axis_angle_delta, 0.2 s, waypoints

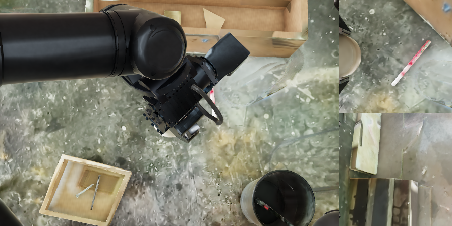R 565 -226 113, 95 16 -28, 16 -99 -2, 107. L 301 132 66, 1 -1 -100, -73 -68 0, 61. Camera 154 192 842, 20 -7 -98, -1 -100 7

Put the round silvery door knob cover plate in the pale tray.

left position: -3.3 4.2 0.4; rotation: 0.00 0.03 1.00 15.5; gripper: 2.1
